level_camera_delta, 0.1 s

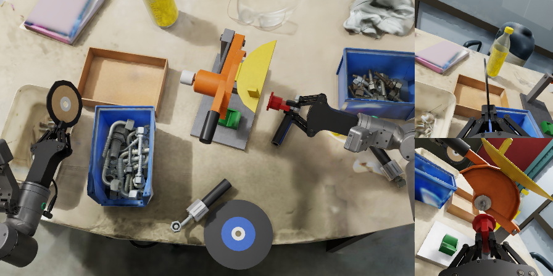R 169 920 400, -95 0 31, 24 -63 74, 10. L -295 913 358, 21 14 97, 89 -44 -13, 2. Camera 1100, 0 94 34, 100 0 0

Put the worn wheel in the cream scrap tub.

R500500500500500500490 L446495520500493497498
